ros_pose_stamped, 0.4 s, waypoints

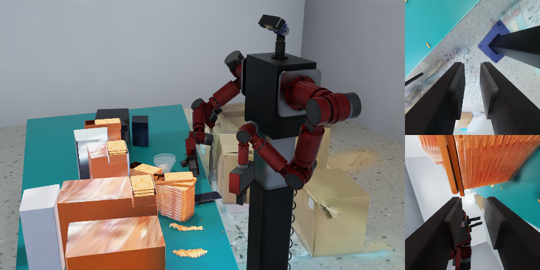R 404 19 153, 26 94 -22, -18 -18 -97, 27. L 277 243 102, 1 0 -100, -76 -65 0, 17. Camera 937 1620 935, -32 -88 -34, -94 34 0
right_pose: {position: {x: 0.4038, y: 0.0194, z: 0.1531}, orientation: {x: -0.766, y: 0.155, z: -0.044, w: 0.622}}
right_gripper: {position: 0.0265}
left_pose: {position: {x: 0.2771, y: 0.2434, z: 0.1023}, orientation: {x: -0.908, y: 0.419, z: -0.003, w: 0.001}}
left_gripper: {position: 0.0169}

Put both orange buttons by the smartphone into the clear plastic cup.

right_pose: {position: {x: 0.3825, y: 0.0037, z: 0.1328}, orientation: {x: -0.813, y: 0.293, z: -0.034, w: 0.502}}
right_gripper: {position: 0.0262}
left_pose: {position: {x: 0.2772, y: 0.2434, z: 0.1023}, orientation: {x: -0.908, y: 0.419, z: -0.003, w: 0.001}}
left_gripper: {position: 0.0160}
